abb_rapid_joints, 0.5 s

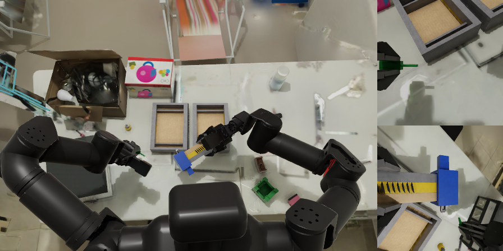R joints -45 -46 67 -114 -1 18 63, 338 -29 186, -16 55 -82, 84 51 18, 50. L joints 61 136 11 -126 17 24 -2, 350 249 119, 29 -19 -94, -78 53 -35, 14. Camera 36 23 1308, 33 0 -94, -3 -100 -1
T_ROB_R: MoveAbsJ [-45.4,-46.3,67.3,-113.8,-0.7,18.5,62.9], vmax, fine, tool0;
T_ROB_R: g_MoveTo 49.8;
T_ROB_L: MoveAbsJ [60.6,135.7,11.0,-125.6,17.2,24.0,-1.9], vmax, fine, tool0;
T_ROB_L: g_MoveTo 14.0;

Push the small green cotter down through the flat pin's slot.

T_ROB_R: MoveAbsJ [-54.5,-40.3,73.2,-104.1,5.0,4.1,76.4], vmax, fine, tool0;
T_ROB_R: g_MoveTo 8.9;
T_ROB_L: MoveAbsJ [57.3,144.7,5.4,-133.0,2.5,29.7,1.3], vmax, fine, tool0;
T_ROB_L: g_MoveTo 0.0;
